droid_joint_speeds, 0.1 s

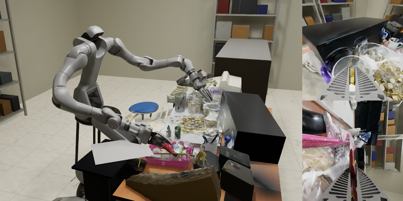R joints -76 -61 -29 -106 -31 -25 -6, 636 -335 76, 95 6 -29, 29 2 96, 14. L joints 32 37 17 -73 -16 46 -42, 763 273 152, 67 -42 -62, -53 -85 1, 13. Camera 1020 -1665 840, -33 88 -34, 94 35 0

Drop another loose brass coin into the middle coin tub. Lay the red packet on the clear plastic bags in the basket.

[0.00, 0.00, 0.00, 0.00, 0.00, 0.00, 0.00, 1.00, 0.00, 0.00, 0.01, 0.01, 0.00, 0.00, 0.00, 1.00]
